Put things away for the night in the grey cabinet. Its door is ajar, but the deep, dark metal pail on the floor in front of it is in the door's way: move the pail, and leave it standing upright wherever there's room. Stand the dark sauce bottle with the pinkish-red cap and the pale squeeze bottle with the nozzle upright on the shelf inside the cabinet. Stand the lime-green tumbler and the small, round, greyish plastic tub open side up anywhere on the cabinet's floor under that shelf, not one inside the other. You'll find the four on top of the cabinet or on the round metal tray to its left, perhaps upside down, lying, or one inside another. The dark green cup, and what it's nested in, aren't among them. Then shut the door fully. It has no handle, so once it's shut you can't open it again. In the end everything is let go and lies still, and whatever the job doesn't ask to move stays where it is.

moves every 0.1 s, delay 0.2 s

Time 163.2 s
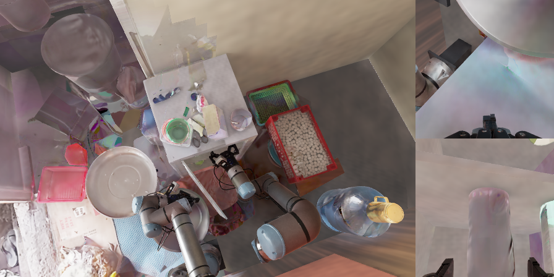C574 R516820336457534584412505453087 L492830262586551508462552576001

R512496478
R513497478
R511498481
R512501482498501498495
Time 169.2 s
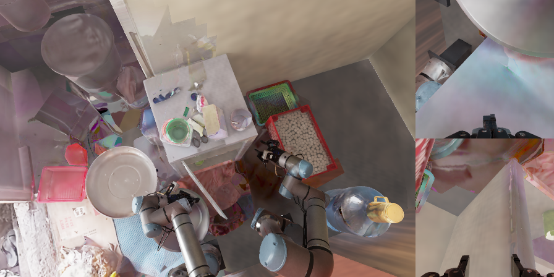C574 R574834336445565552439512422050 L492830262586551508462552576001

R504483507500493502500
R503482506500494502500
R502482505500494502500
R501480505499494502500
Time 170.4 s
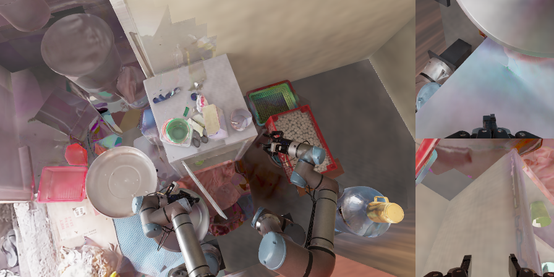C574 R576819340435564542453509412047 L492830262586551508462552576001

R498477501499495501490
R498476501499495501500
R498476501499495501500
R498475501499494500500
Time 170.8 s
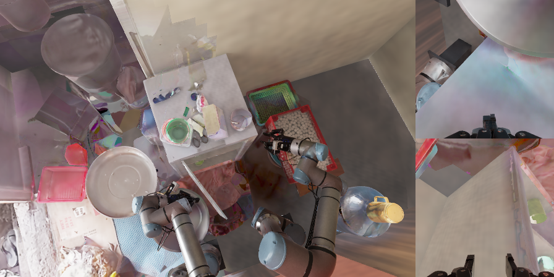C574 R576814341433563539456508410040 L492830262586551508462552576001

R497476501499494500500
R497476500499494500500
R497476499499495500500
R497476499499495500500
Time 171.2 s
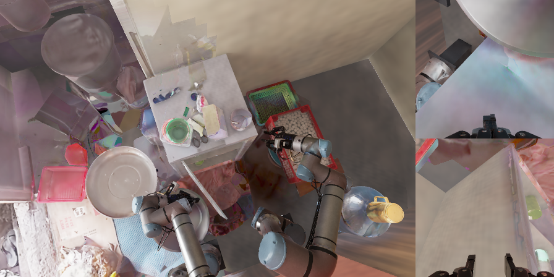C574 R575808342431563535460508409037 L492830262586551508462552576001

R497476498499495500500
R497476498499495500500
R497476498499496500500
R497476498499496500500
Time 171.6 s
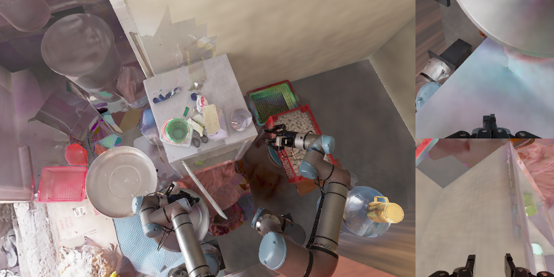C574 R575802342430564532464507407037 L492830262586551508462552576001

R497476498500496500500
R497481498500496500500
R497481498500496500500
R496481498500496500500
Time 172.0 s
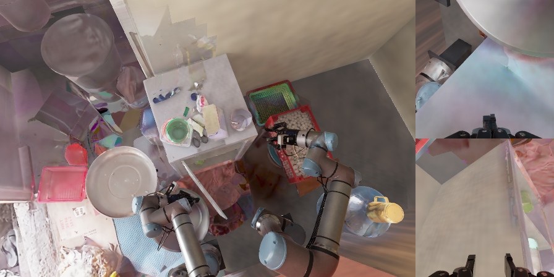C574 R575796341429564530467507406037 L492830262586551508462552576001

R496480497500496500500
R496478497500496499500
R496477496500496499500
R495477496500496499500
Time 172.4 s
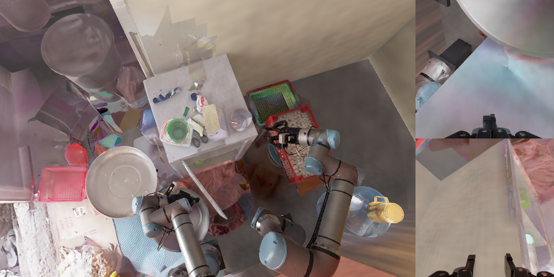C574 R574791341428564528470507405037 L492830262586551508462552576001

R495476496500496499500
R495476497500497500500
R496481497
R495482497500497500500
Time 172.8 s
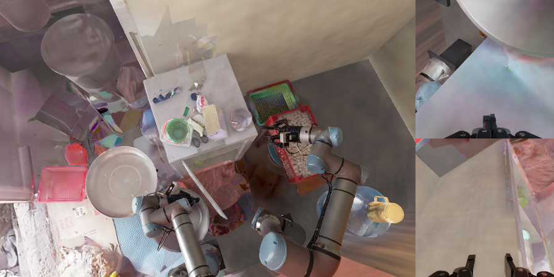C574 R573785340428564526472508404037 L492830262586551508462552576001

R495482497
R493480497500497500500
R493479496500497500500
R492478496500497499500
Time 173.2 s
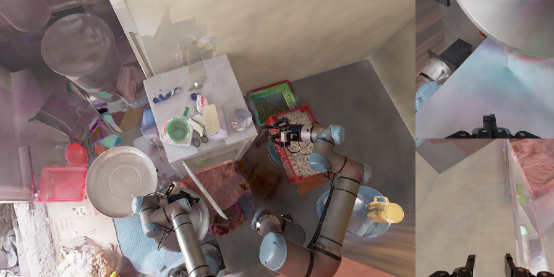C574 R573781340427564525474508404037 L492830262586551508462552576001

R492477496501497499500
R492477496501496499500
R492477496501496500500
R494482496500497500500
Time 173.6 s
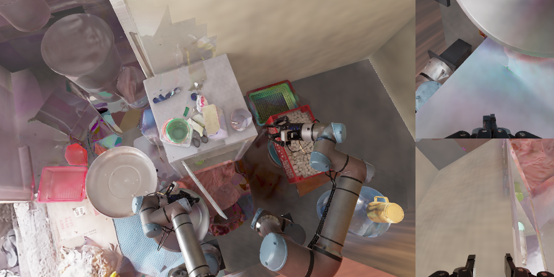C574 R571775339427564523476509403037 L492830262586551508462552576001

R492483496
R491483496500497500500
R489482496
R488480496501497500500
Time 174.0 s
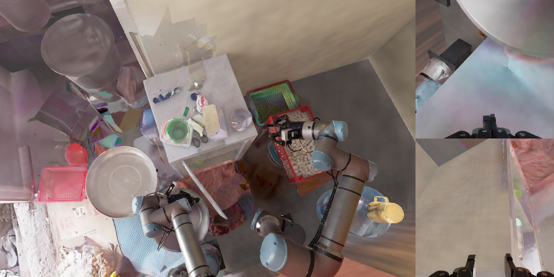C574 R569770338427564522479509403037 L492830262586551508462552576001

R488479496501497500500
R487479496501497500500
R487479496501497500500
R487479496501497500500
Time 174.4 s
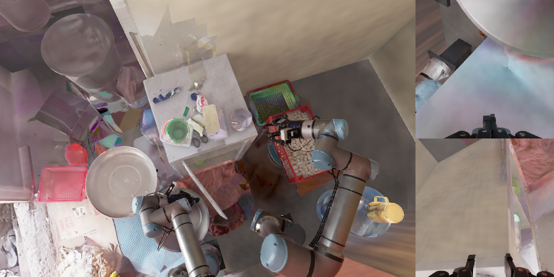C574 R567766338426564521481510402037 L492830262586551508462552576001

R485480496501497500500
R484481496501497500500
R483481496501497500500
R482482496501497500500
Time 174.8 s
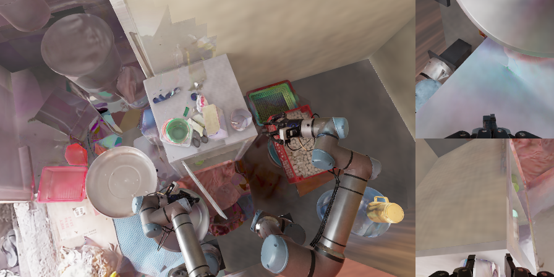C574 R564760337426564520483511402037 L492830262586551508462552576001

R482482495501497500500
R481483495501497500500
R481483495501497500500
R483484496500497500500
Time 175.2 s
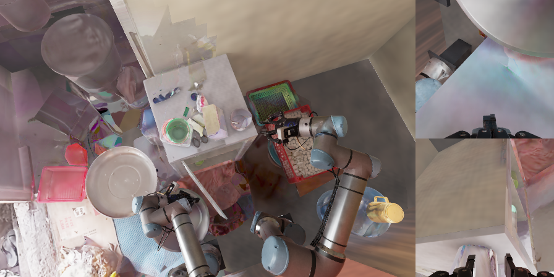C574 R560756336426564519485512402037 L492830262586551508462552576001

R482485496500497500500
R481486496500497500500
R480487495500497501500
R479487495500496501500
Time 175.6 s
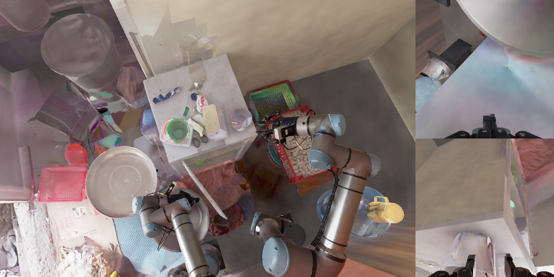C574 R556752335425564518488513402037 L492830262586551508462552576001

R478487495501496501500
R480489496501497500500
R485492497
R490495498
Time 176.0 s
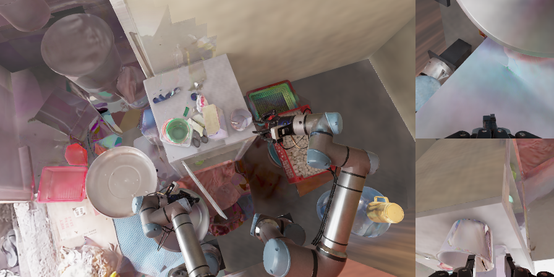C574 R552749334425564516490514401037 L492830262586551508462552576001

R495497499
R497499499
hold
hold
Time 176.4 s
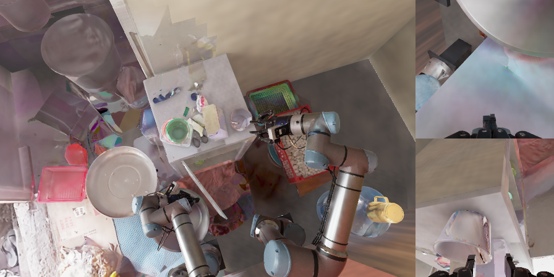C574 R549747334425564516492514401037 L492830262586551508462552576001

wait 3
R496504501
R492508502
R487512503
R484513503
